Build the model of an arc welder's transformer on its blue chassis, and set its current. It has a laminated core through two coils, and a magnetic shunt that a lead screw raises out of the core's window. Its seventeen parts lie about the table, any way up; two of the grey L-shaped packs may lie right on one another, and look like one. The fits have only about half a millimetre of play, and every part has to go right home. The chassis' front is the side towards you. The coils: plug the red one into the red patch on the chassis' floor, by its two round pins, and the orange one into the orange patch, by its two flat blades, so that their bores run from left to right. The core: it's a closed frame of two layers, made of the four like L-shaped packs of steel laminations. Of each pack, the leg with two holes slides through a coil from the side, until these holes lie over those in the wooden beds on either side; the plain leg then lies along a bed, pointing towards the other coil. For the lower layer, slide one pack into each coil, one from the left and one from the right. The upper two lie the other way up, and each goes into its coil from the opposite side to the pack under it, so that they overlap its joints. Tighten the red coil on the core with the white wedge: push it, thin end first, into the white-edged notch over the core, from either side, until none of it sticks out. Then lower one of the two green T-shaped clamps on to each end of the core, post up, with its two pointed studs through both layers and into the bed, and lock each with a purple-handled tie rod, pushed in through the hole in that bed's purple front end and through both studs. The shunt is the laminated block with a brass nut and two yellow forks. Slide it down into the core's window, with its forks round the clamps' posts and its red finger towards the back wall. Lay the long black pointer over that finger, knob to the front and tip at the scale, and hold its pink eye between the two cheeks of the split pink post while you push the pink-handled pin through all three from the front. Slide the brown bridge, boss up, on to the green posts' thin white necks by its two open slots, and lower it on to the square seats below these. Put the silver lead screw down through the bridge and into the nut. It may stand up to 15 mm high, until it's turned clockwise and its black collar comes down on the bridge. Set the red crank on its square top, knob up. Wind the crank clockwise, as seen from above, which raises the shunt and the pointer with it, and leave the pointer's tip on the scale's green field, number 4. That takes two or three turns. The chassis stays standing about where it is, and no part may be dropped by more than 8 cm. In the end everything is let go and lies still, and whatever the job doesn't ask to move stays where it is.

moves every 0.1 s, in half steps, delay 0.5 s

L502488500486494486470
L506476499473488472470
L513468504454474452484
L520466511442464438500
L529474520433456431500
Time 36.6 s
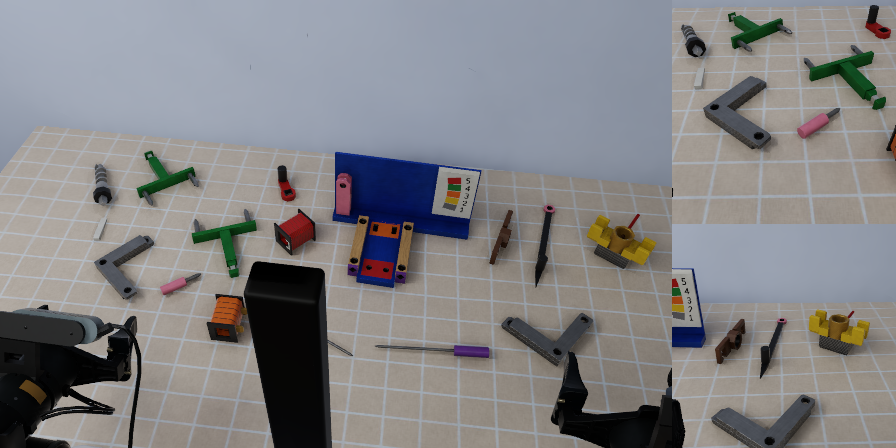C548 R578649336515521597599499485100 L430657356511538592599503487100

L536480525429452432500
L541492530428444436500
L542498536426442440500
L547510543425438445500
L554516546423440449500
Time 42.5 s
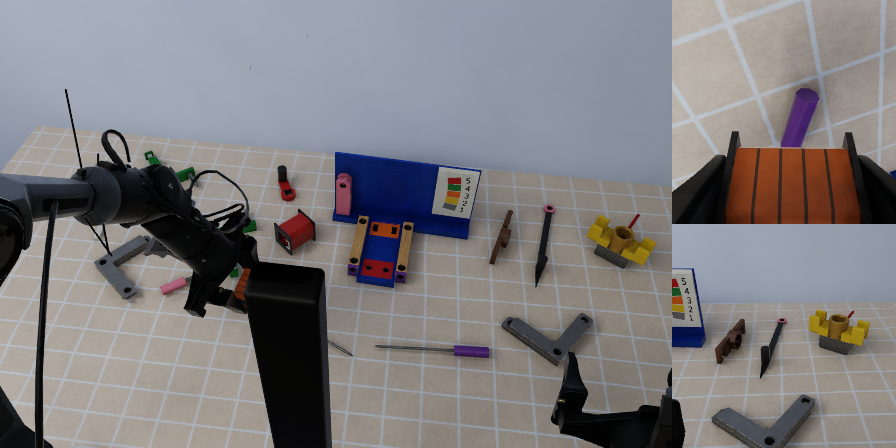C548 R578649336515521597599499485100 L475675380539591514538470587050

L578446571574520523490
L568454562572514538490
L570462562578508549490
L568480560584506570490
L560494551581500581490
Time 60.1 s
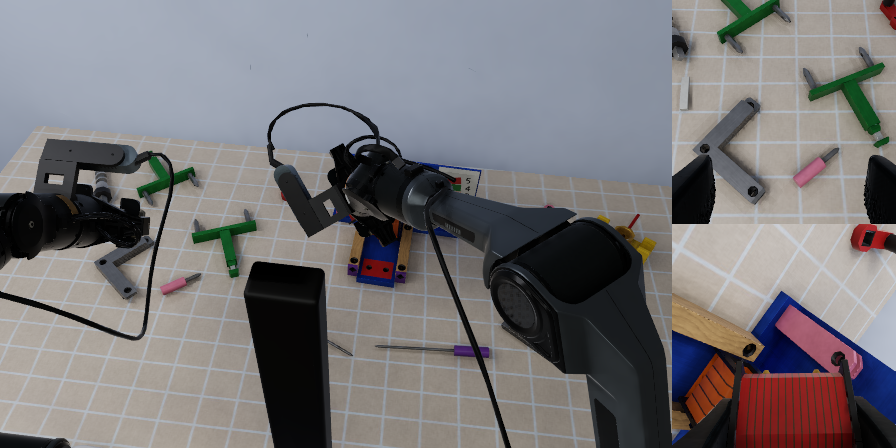C548 R510664409495578563444446563050 L434644383509570571599500487063

R509550476490468475490
R502534488494484489490
R497516496499490494490
R494502501502492498490
R494498503502494500490
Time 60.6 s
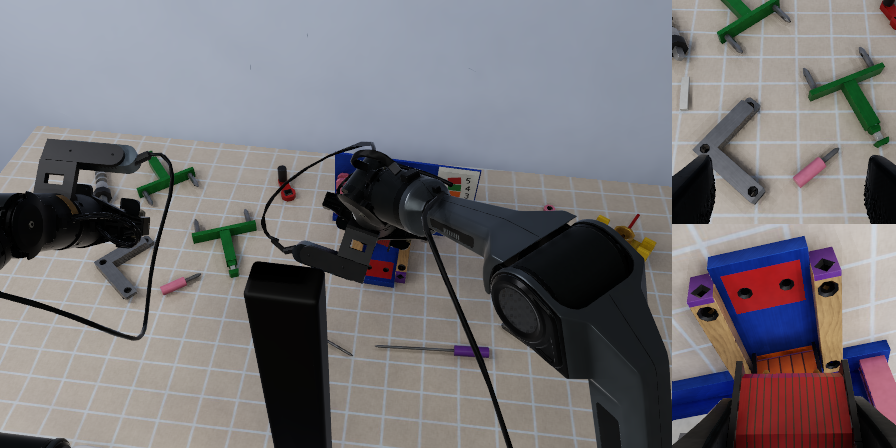C548 R517669400508585552405492529050 L434644383509570571599500487063

R494498501
R494498501
R496498501
R496498501
hold
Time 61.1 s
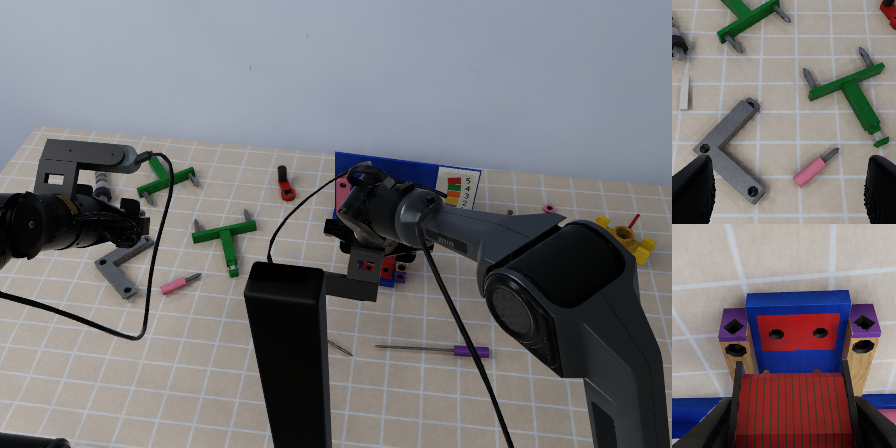C548 R518675397511587548402501521050 L434644383509570571599500487063

hold
hold
R498510502502500500490
R499524504504498501490
R499532504
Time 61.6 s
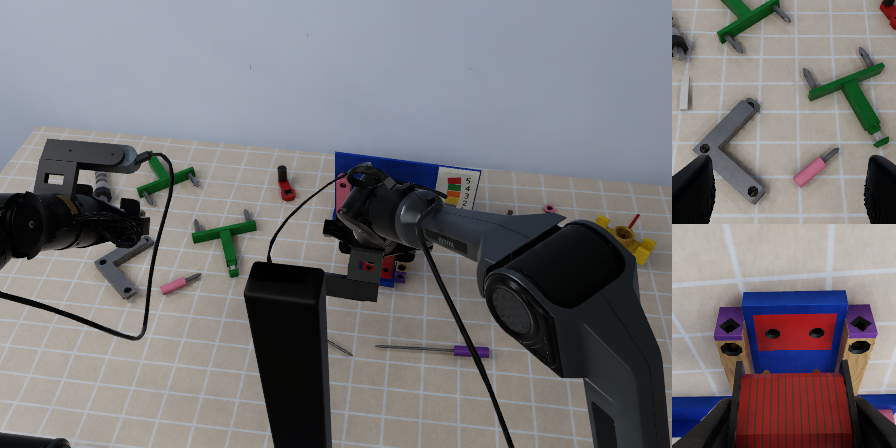C548 R517675398510587549402500519050 L434644383509570571599500487063

R498538502
R498526502
R500514500
R500506500
R500504500
R500504500
R500504500
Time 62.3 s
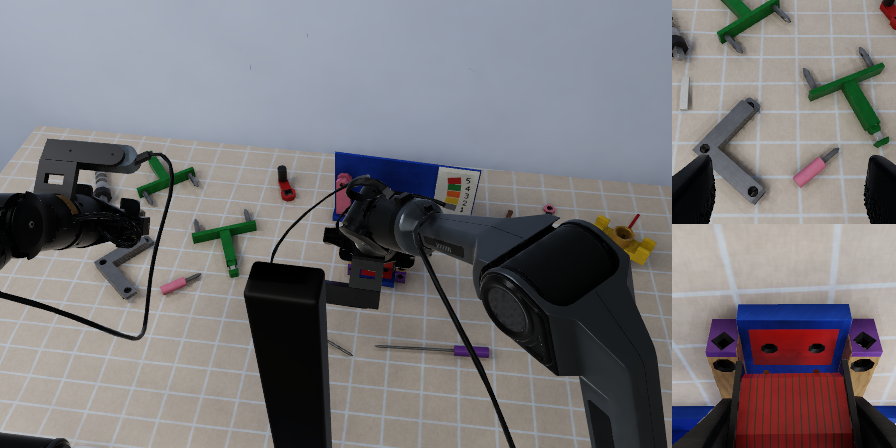C548 R517679398509585551401500517050 L434644383509570571599500487063

R500504500
hold
hold
hold
hold
R498508500
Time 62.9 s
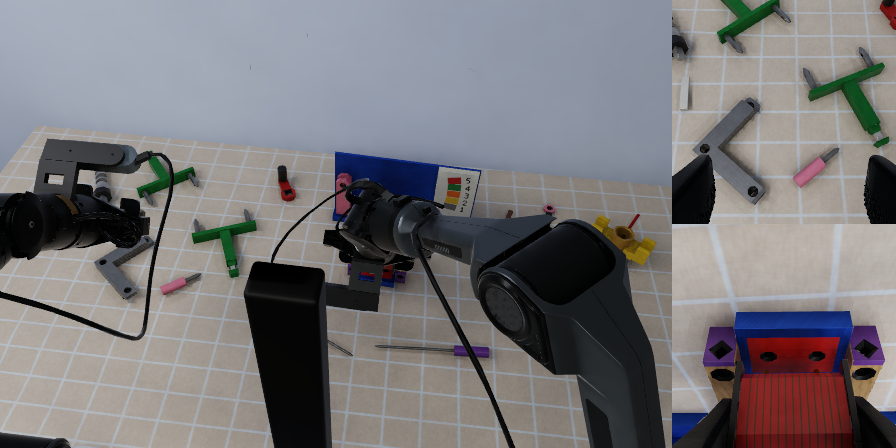C548 R517680398509586551401500517050 L434644383509570571599500487063

R496518501
R498516500
R500510498
hold
hold
hold
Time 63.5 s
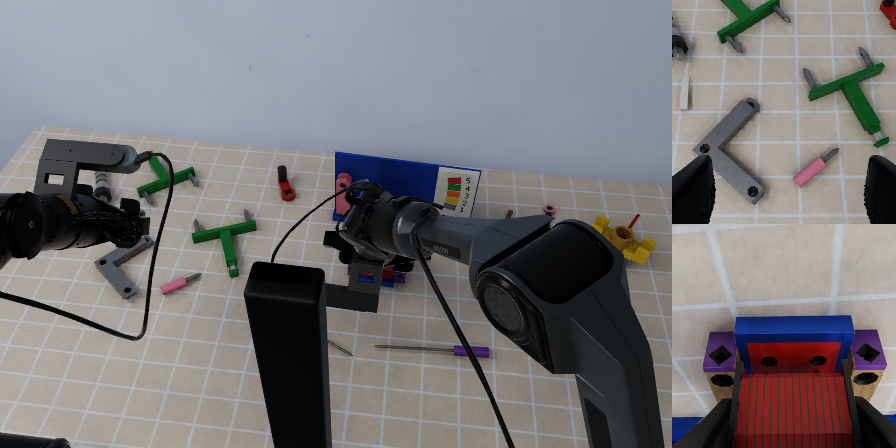C548 R517681398509586551402500518050 L434644383509570571599500487063

R500506500
R500512500
R500514500
R500518498498500500490
R498514500
R498510500
R498510498
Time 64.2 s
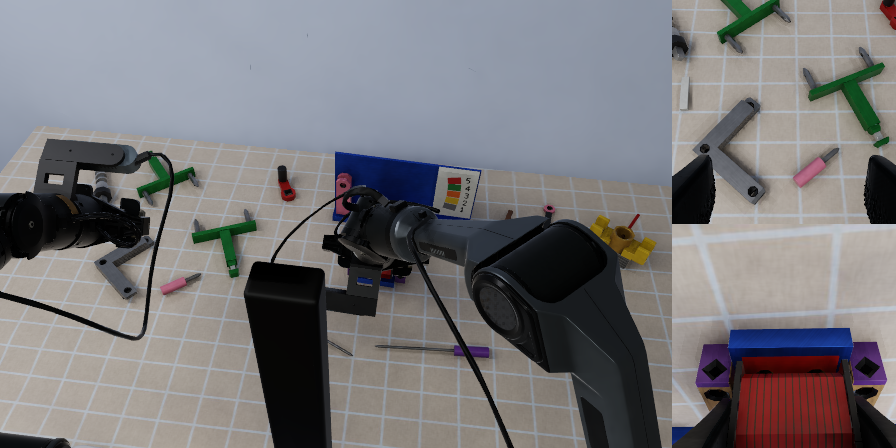C548 R517683398509586551402500518050 L434644383509570571599500487063

R498510498
R498510498
R498510498
R498508498
R498508500
R500504500500500500515
R500502502500500500515
R502500502500500500510
R510500500
R509478491
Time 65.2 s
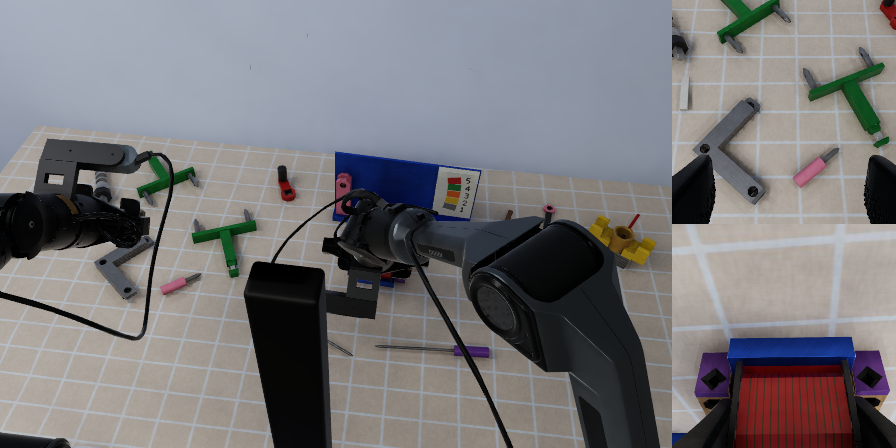C548 R517684398509586551402500518050 L434644383509570571599500487063

R507454483
R516428473498506498500
R525406468500508498500
R566398456497518496500
R599398446497526496500
R630416436495534495500
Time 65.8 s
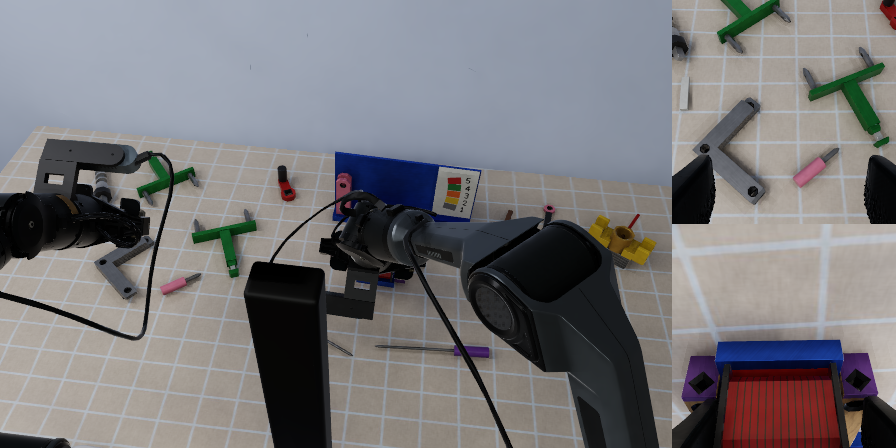C548 R516684398507585551401498517064 L434644383509570571599500487063

R650432433495540497500
R658454423495544497500
R657468417496546499500
R654488410496546499500
R652500408497546496500
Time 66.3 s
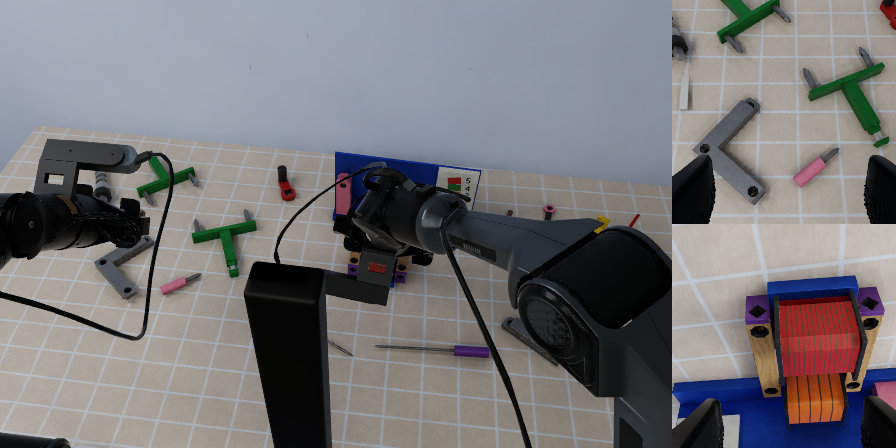C548 R523667392510585552403496524064 L434644383509570571599500487063

R644522409497544494500
R636536412499540496500
R605554435500530498500
R577564460500520498500
R549556491500510500500
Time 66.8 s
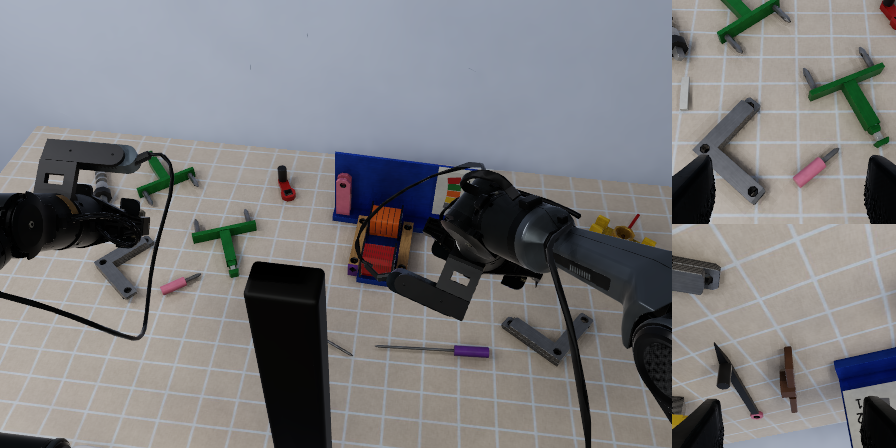C548 R552661377523586545414497550064 L434644383509570571599500487063

R537552506500506498500
R525530506
R516512502
R514500496
R513496494
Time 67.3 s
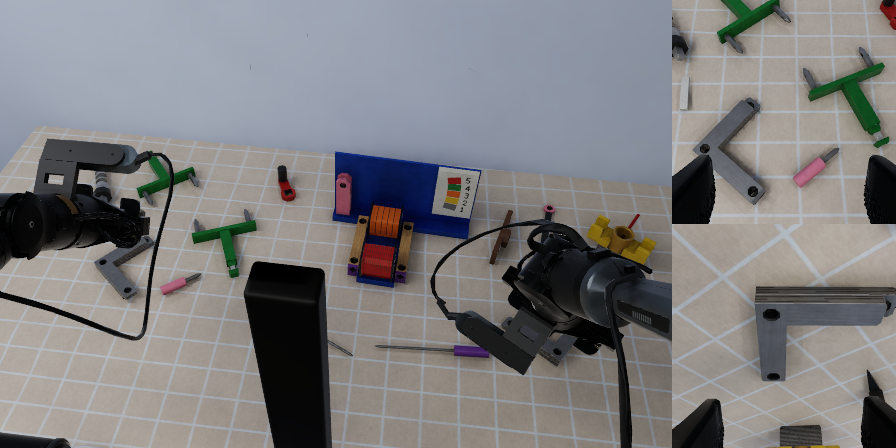C548 R574671364534587537426500568064 L434644383509570571599500487063

R513496494
R513496494
R511496494
R507496495
R505498495
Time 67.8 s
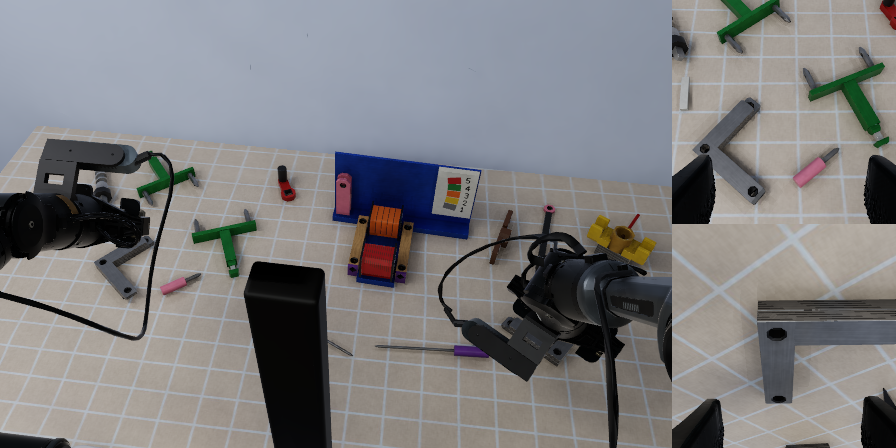C548 R577677365533587537427499568064 L434644383509570571599500487063

R505498495
R504498497
R502496498
hold
hold
hold
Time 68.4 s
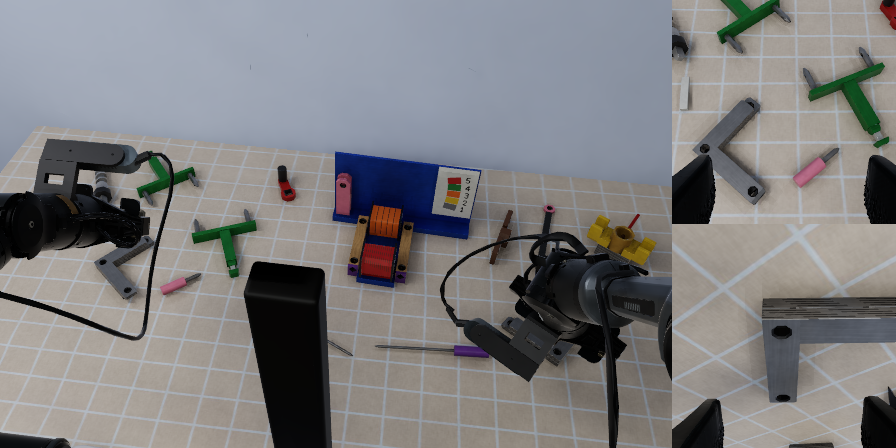C548 R577677365534586537427499569064 L434644383509570571599500487063

hold
hold
R500502502500500500477
R500502502500500500477
R507518507500500500488
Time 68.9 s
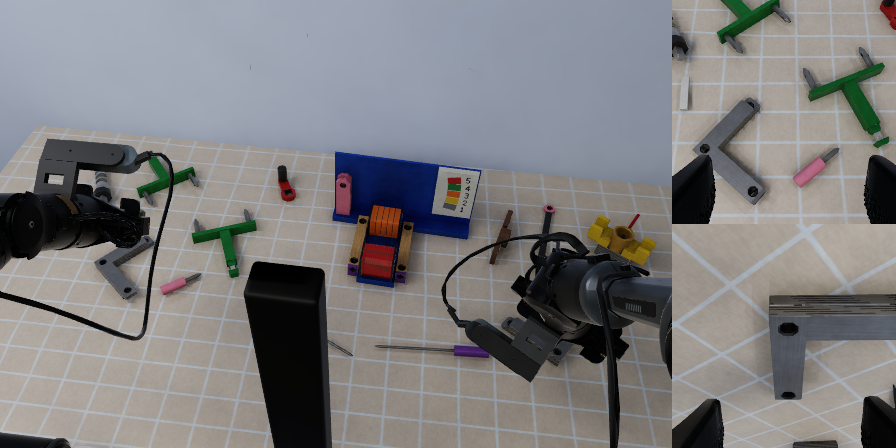C548 R578676365535586537428500569064 L434644383509570571599500487063

R514536514
R519548519
R515554522
R509546519
R507540517
R504534514
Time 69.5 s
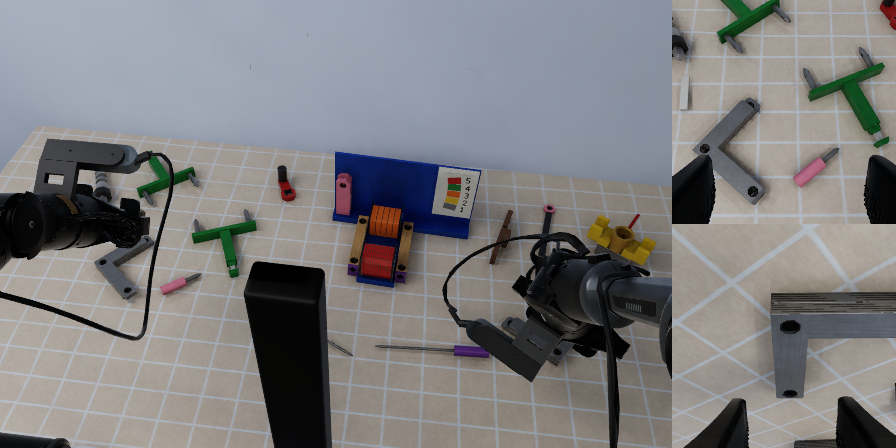C548 R578676365535586537428500569041 L434644383509570571599500487063

R504532512
R500522510
R497516507
R495510505
R495508505
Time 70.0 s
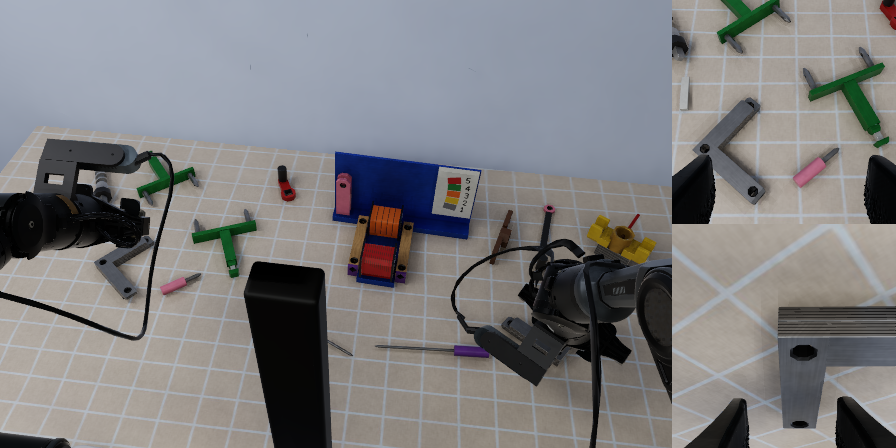C548 R583685368537586536428502570040 L434644383509570571599500487063

R494508503
R494508503
R494506503
R496504503
hold
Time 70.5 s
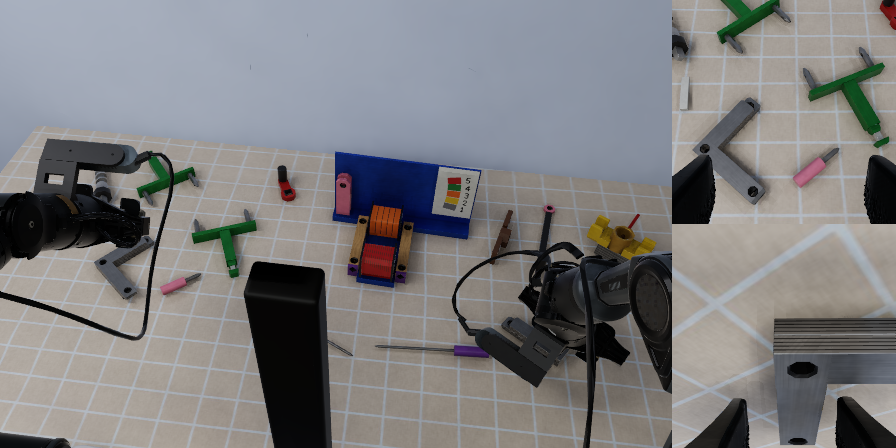C548 R584687369536586537428501569040 L434644383509570571599500487063

hold
hold
R500500502502500500469
R500500502502500500469
R500500502500500500483
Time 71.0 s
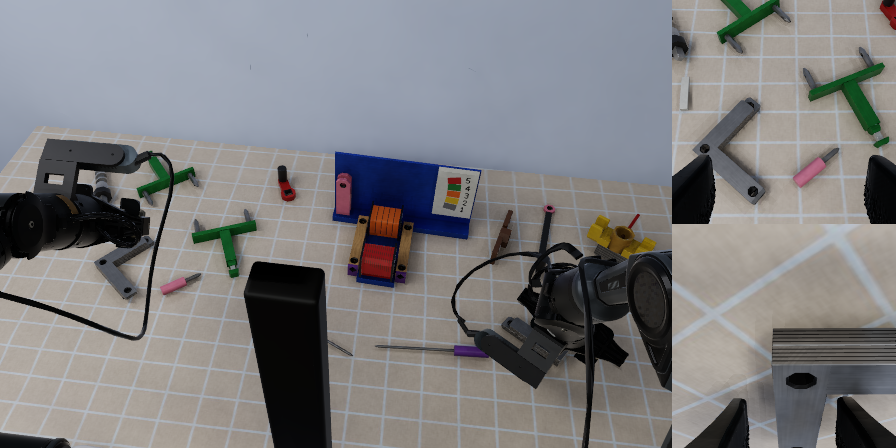C548 R583689369536586536428501569040 L434644383509570571599500487063

R500500498500500500490
R500500498500500500490
R500500498500502500490
hold
hold
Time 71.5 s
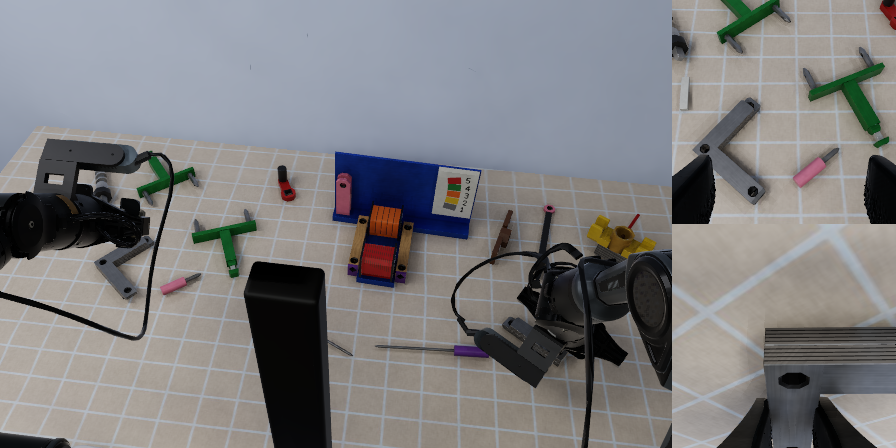C548 R583688369535586537428500569020 L434644383509570571599500487063

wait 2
R500484500
R500468500
R505446505504510501490
R512424514510520502490
R515420520520550513490
R515428520526576526490
R508446515530594536490
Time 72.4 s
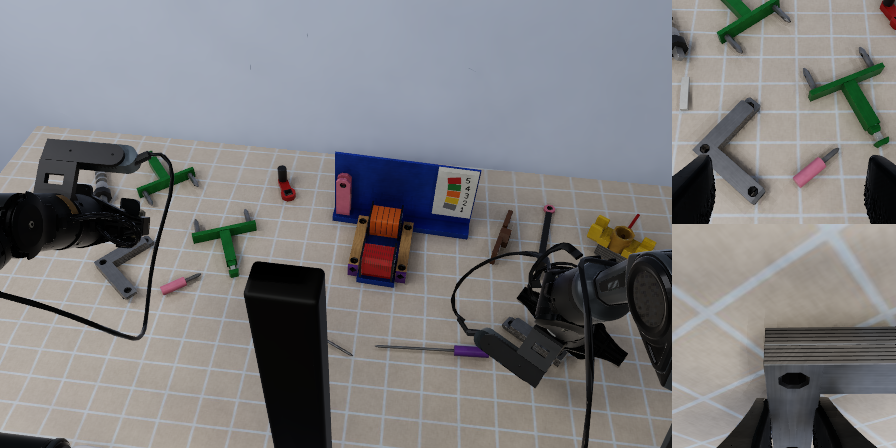C548 R583688369535586536428500569020 L434644383509570571599500487063

R502458512531602542490
R492468513529604544490
R488472514529604546490
R482476515527606546490
R480482515523606547490
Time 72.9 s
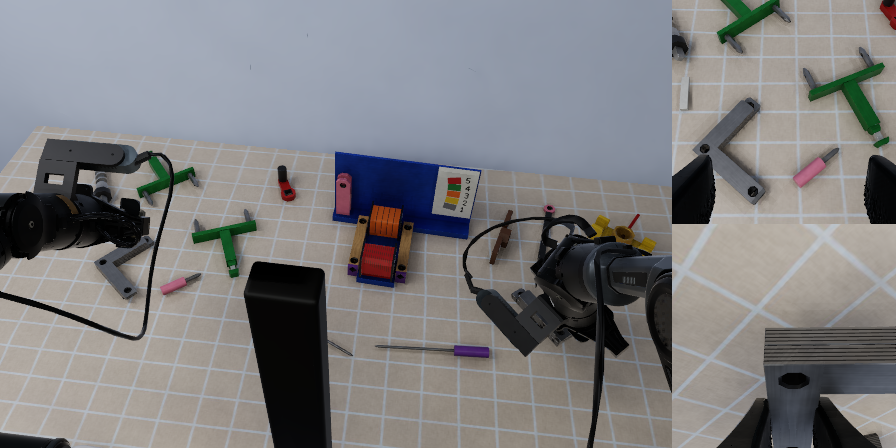C548 R584679370536588532451488586020 L434644383509570571599500487063

R474486516519606546490
R472488518519606546490
R469488521517606546490
R467486523515606546490
R464486528513606547490
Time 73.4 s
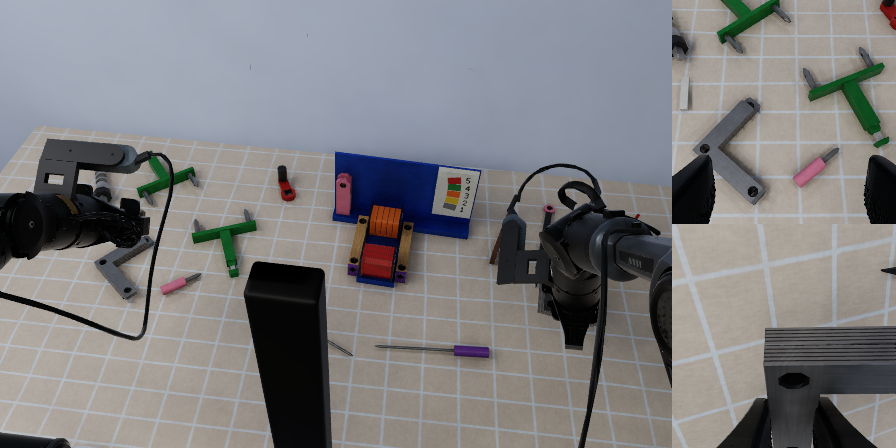C548 R581676372529593523527469591020 L434644383509570571599500487063

R462486528509606545490
R460486530507608545490
R460484532503608546490
R459484535501606546490
R459484537497606545490
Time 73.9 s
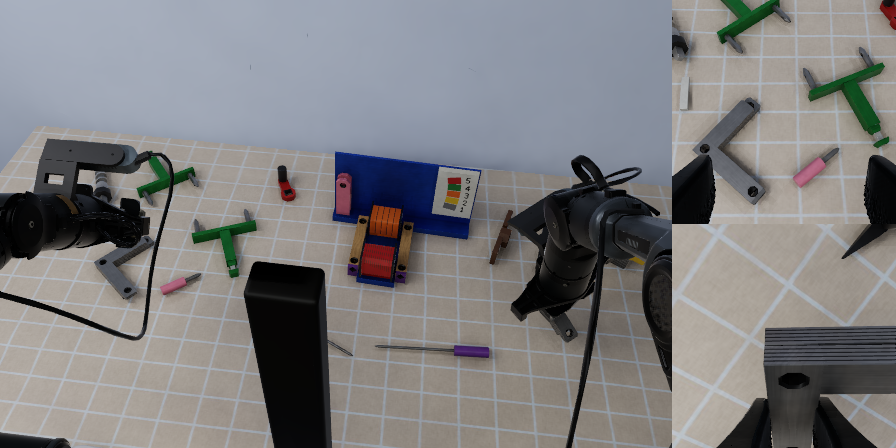C548 R574677373514598514588481543020 L434644383509570571599500487063

R457484539493606546490
R457482539491606546490
R458482541487604547490
R458482541485604549490
R460484543481602549490
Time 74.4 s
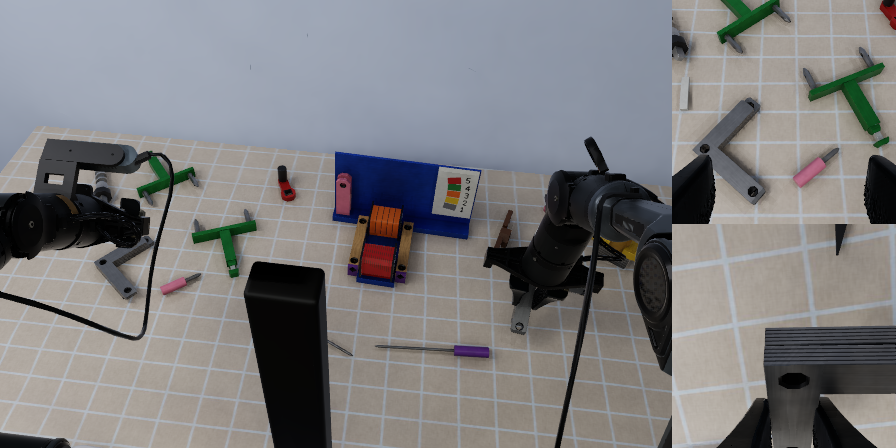C548 R566678377494599511594509469020 L434644383509570571599500487063

R460484544477602550490
R463488546475598548490
R463492546473596549490
R470506541474582542490
R477520536477572536490
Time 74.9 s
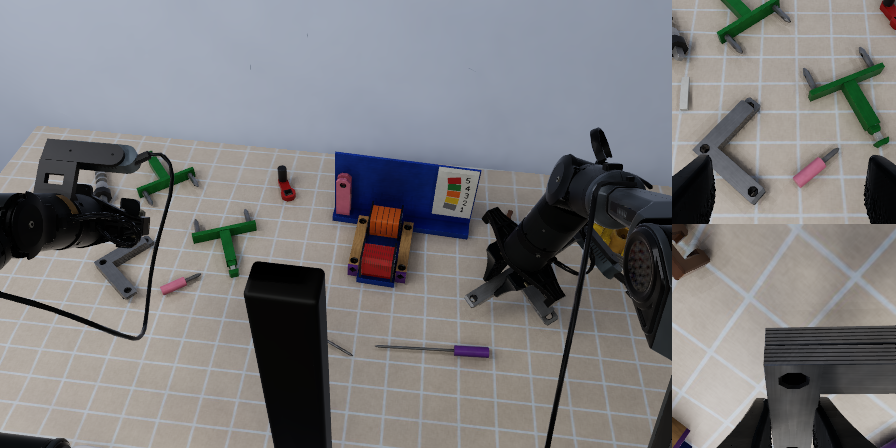C548 R557678384474596514542524412020 L434644383509570571599500487063

R488530530489546522490
R497534523498526512490
R500518516503510506490
R502500510
R501492506
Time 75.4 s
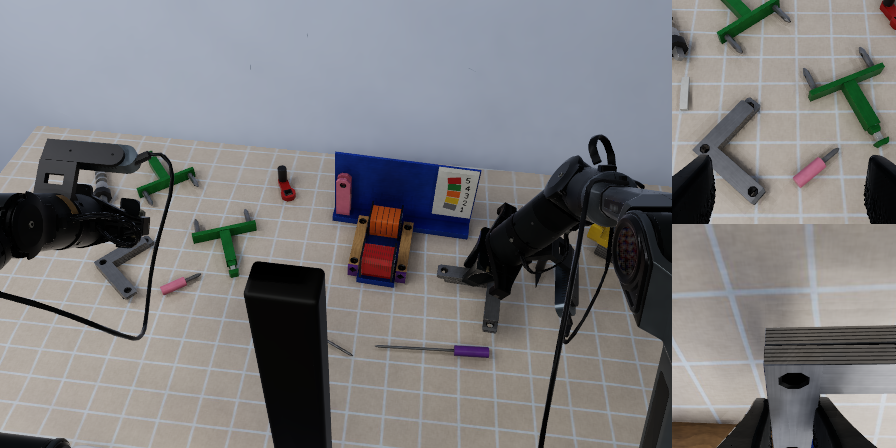C548 R549682390457589517474505404020 L434644383509570571599500487063

R501492504
R501492504
R501492504
R503492504
R503494504
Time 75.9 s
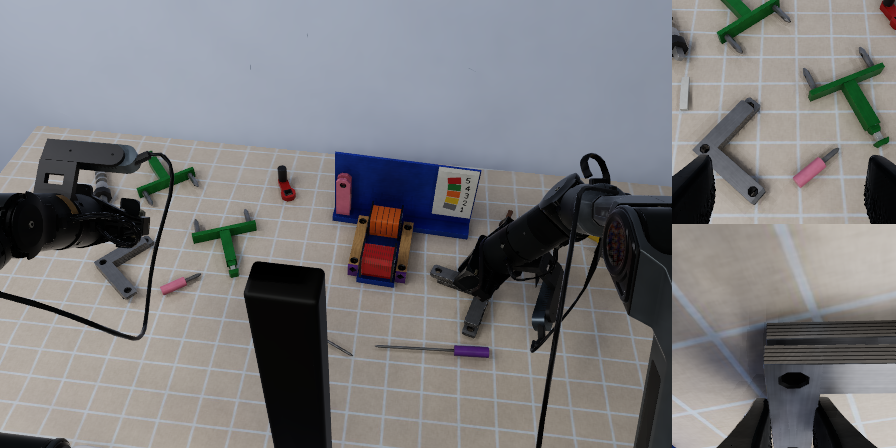C548 R548688393455587520458500409020 L434644383509570571599500487063

R500494502
R498494502
R498494502
R498496502
R498496502
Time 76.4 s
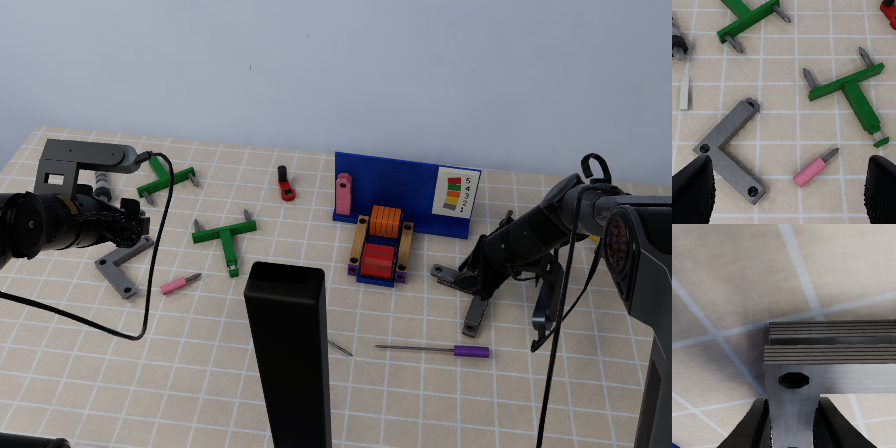C548 R548688394454587521458500409020 L434644383509570571599500487063

R498496502
R498496502
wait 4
R500512500
R500526500501500504490
R500524500
R502522500
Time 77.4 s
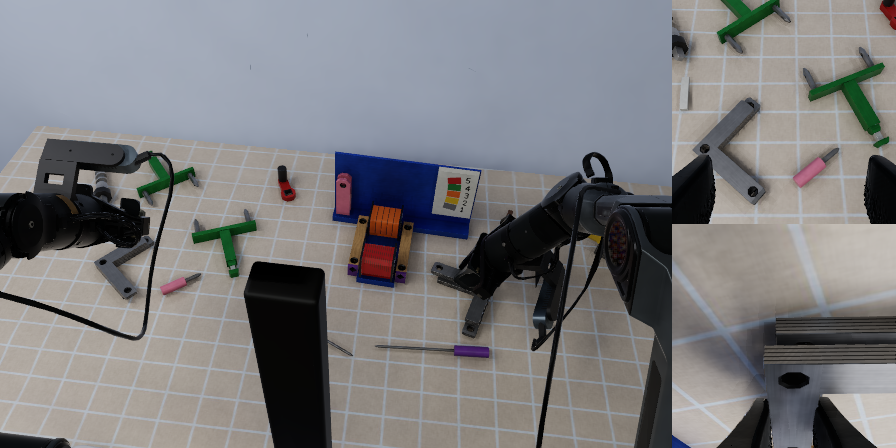C548 R549687394454586522458501409020 L434644383509570571599500487063

R505520495
R507520493
R507518493
R507518493
R505518493
R505518493
R503516491
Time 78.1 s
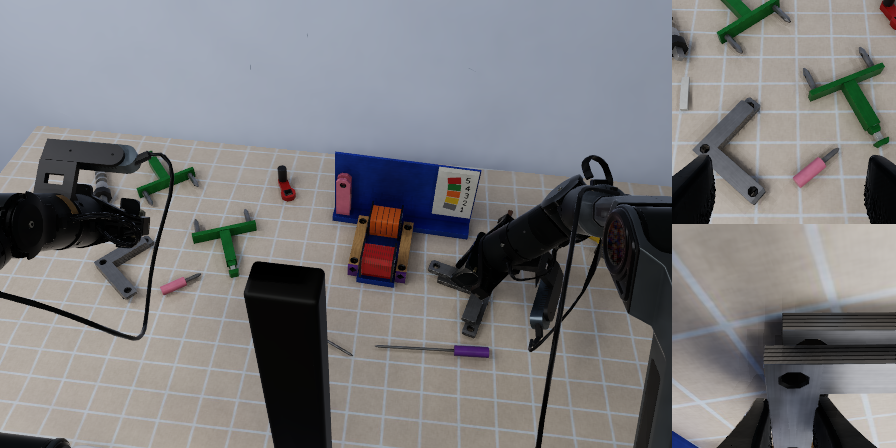C548 R548688395452585523459501409020 L434644383509570571599500487063

R503516491
R501514492
R500506498500498498521
R500500502500500500521
R498500500498500500513
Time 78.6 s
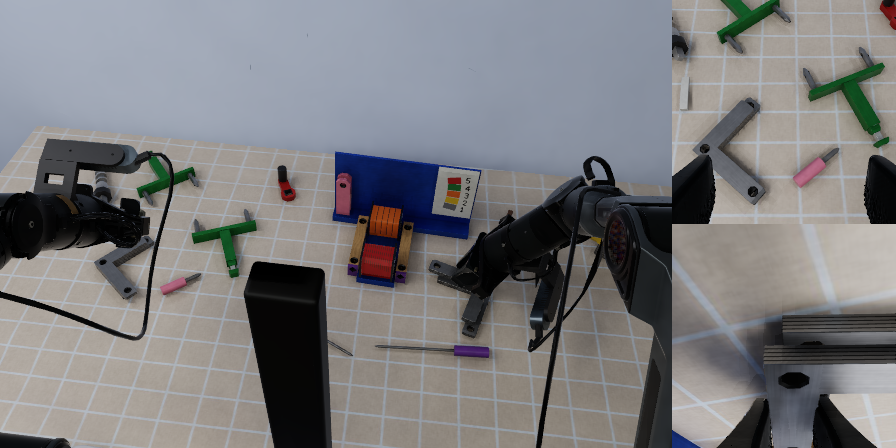C548 R548688395452585523458501409020 L434644383509570571599500487063

R495502495
R504478489
R512452484
R509432468500480490500
R504412459507464481500
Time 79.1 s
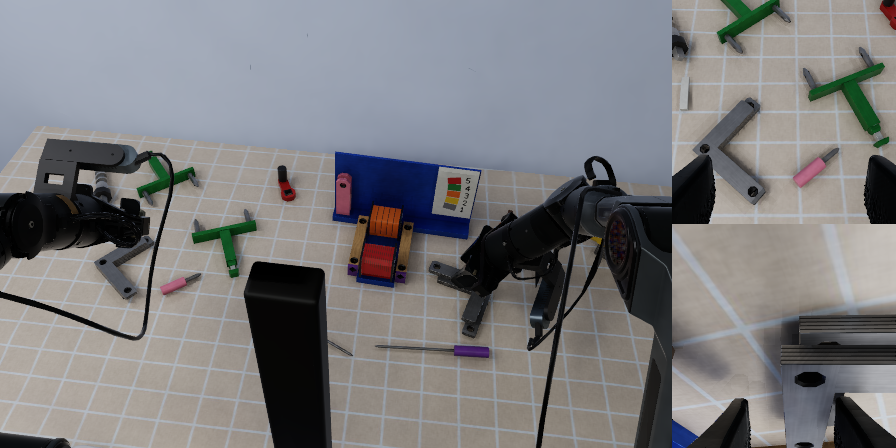C548 R549688397453584526456503410039 L434644383509570571599500487063

R493422442512438462500
R486438431516418447500
R487454429519406436500
R494462434520400434500
R504464449522400432500
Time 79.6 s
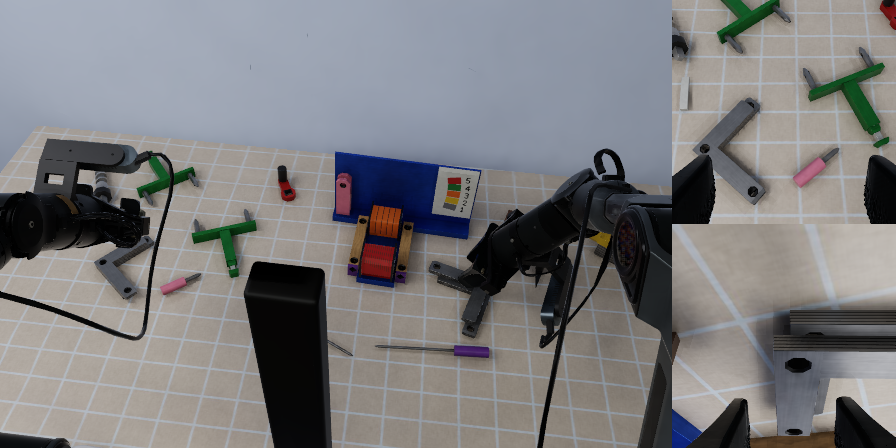C548 R551683394454586523461504408039 L434644383509570571599500487063

R510464460522400432500
R511464476524402434500
R510464488527402435500
R506486501526414443500
R500504516525426454500
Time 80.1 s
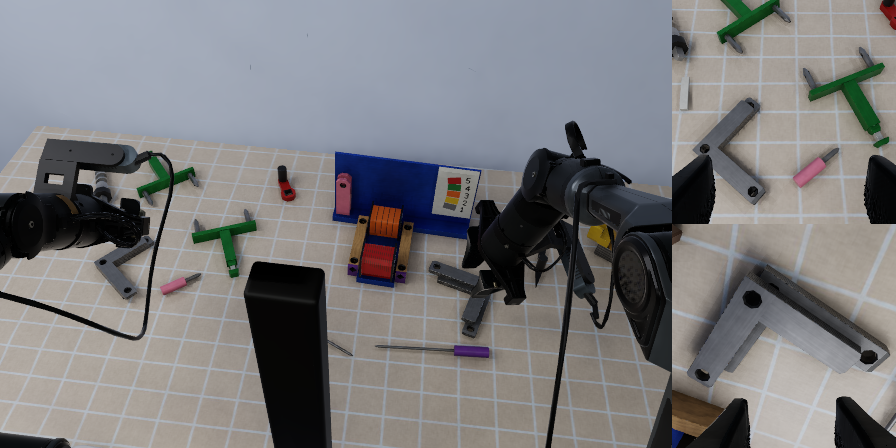C548 R549674382479597513523518404039 L434644383509570571599500487063

R500524526518454473500
R503534532512476488500
R502524524508492497500
R500506516506498499500
R500492510
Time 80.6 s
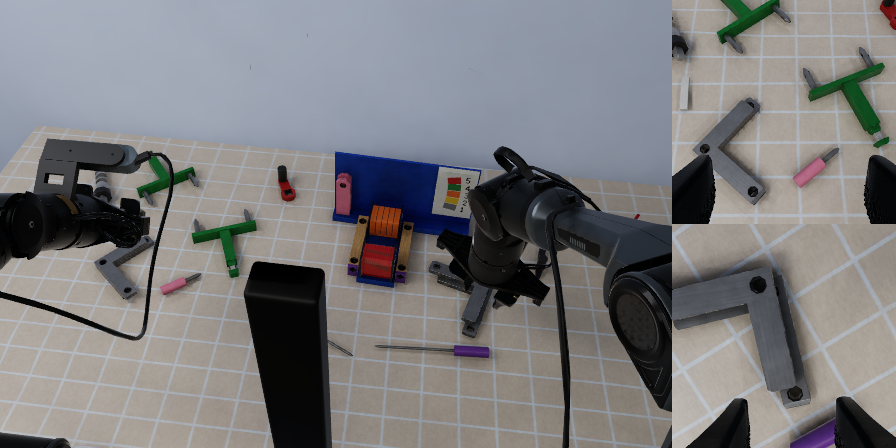C548 R552673376510597522583504444039 L434644383509570571599500487063

R500488510
R499488508
R499488508
R499490508
R499490506
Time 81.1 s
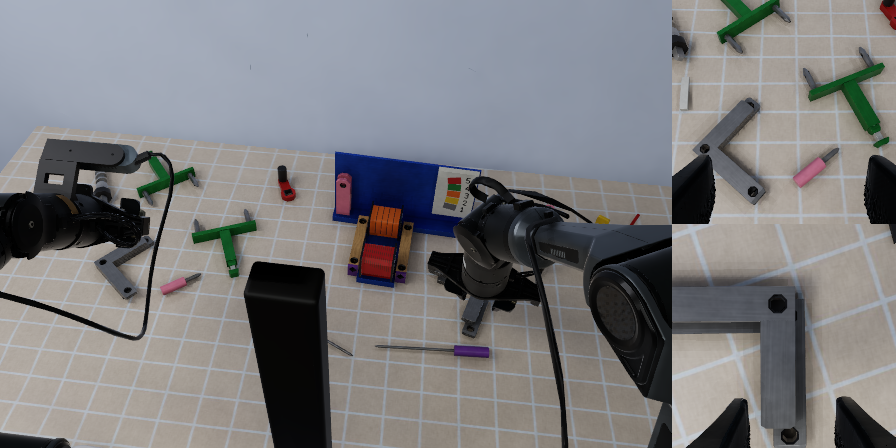C548 R552679379514595528591499458039 L434644383509570571599500487063

R497492507
R497492505
R499492504
R499494504
R498496502
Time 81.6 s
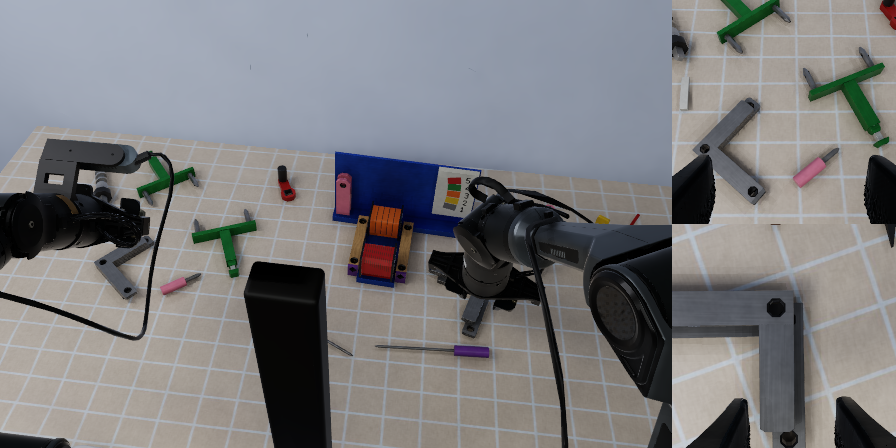C548 R552679379515595529591499458039 L434644383509570571599500487063

hold
hold
hold
hold
R502516510
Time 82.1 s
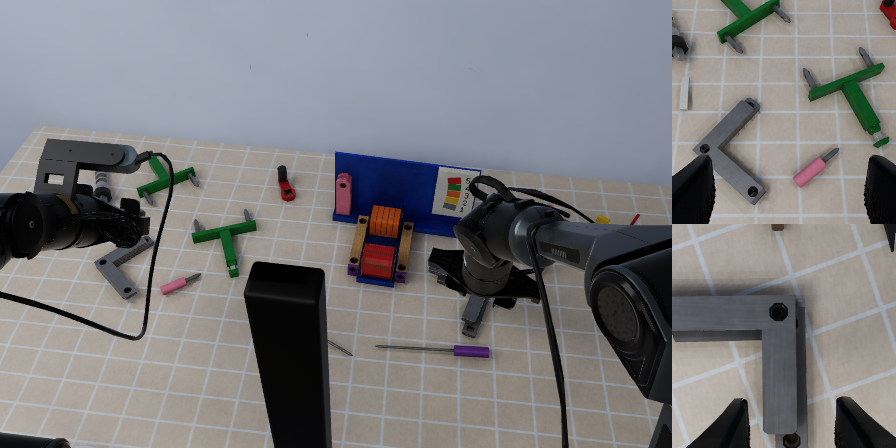C548 R552678380514594530591500458039 L434644383509570571599500487063

R503532520
R504546526
R506554525
R507548519
R508542513
R507538509
R509538509
R507528505
